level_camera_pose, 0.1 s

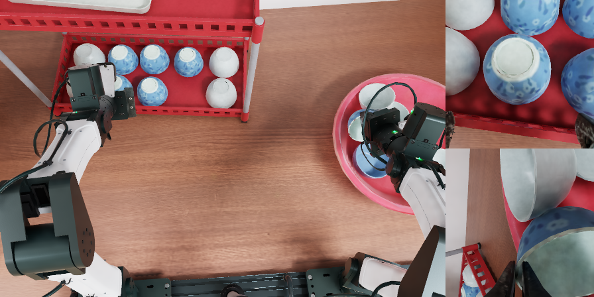R 335 780 348, -15 63 76, 28 77 -58, 4. L -268 807 407, -9 78 63, 100 4 9, 83. Camera 899, 0 95 33, 100 0 0
R584695337485563576528577442004 L433702352491578563600504509083

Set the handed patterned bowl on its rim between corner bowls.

R584694337485563577529577443000 L433699351491576564599505509083
